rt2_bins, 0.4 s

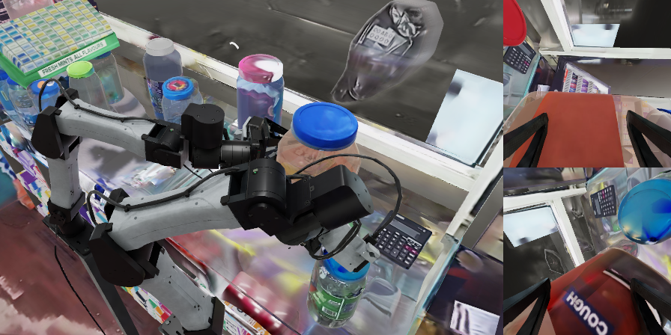R 235 -391 353, 82 -2 -58, -55 29 -78, 90. L 290 -257 360, 68 -72 -12, 11 -6 99, 90. Camera -188 -531 852, 57 45 -69, 62 -78 0

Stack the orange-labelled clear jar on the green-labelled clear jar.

0 127 88 132 127 124 124 22 126 91 128 129 128 125 22
